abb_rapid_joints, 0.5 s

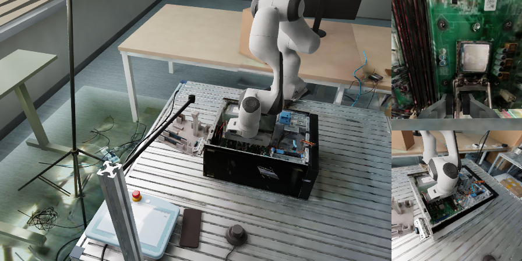R joints 7 35 16 -121 -21 140 45, 474 203 33, -19 -15 -97, 62 -79 0, 12. Camera 1258 901 988, -44 -62 -65, -82 58 0
MoveAbsJ [7.1,35.4,15.7,-120.9,-20.5,139.8,45.5], vmax, fine, tool0;
g_MoveTo 11.9;

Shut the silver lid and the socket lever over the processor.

MoveAbsJ [8.7,37.0,16.8,-111.8,-18.4,124.9,45.0], vmax, fine, tool0;
g_MoveTo 8.8;
